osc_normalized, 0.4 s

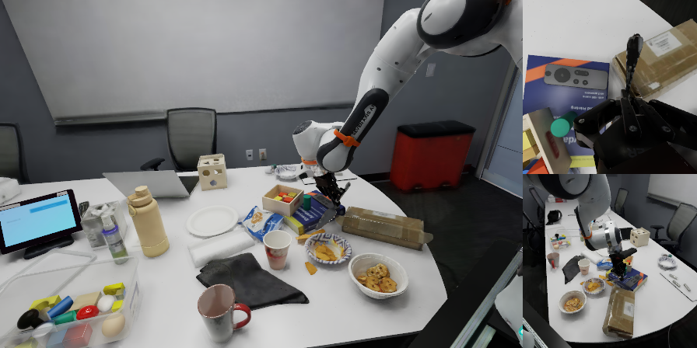R 567 -83 105, -12 -40 -91, -99 4 11, 7. Camera 18 590 630, 77 -48 -42, -56 -83 -7

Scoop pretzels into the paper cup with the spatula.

[0.001, 0.019, -0.053, 0.014, 0.003, 0.008, 0.99]
